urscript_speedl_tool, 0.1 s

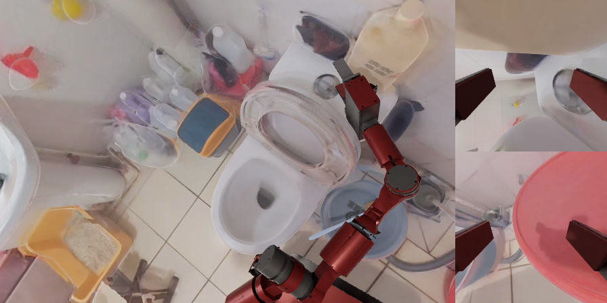R 616 1196 -492, 37 62 69, 61 40 -69, 92. L 119 734 267, -32 31 89, 17 95 -27, 92. Camera 1466, -23 97 11, 97 23 0

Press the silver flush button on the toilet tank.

speedl(in_tool([0.000, 0.000, 0.000, 0.00, 0.00, 0.00]), a=5) # right
rq_move(1) # right
speedl(in_tool([0.063, -0.092, -0.241, -0.08, 0.21, -0.69]), a=5) # left
rq_move(0) # left
